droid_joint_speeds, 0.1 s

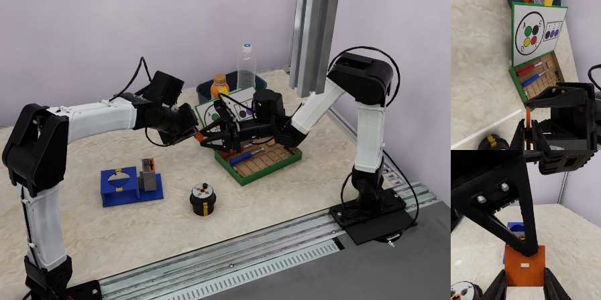R joints 42 97 35 54 -33 -8, 264 -42 154, 26 96 -13, 97 -25 5, 39. L joints -56 100 80 -23 1 -52, 270 -15 182, 39 -61 -69, -22 -79 58, 6. Camera -643 245 909, 72 -27 -64, -36 -93 -1

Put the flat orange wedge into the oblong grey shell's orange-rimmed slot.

[0.01, -0.01, 0.00, -0.02, 0.02, -0.06, 0.34, 0.00, 0.00, 0.00, 0.00, 0.00, 0.00, 1.00]
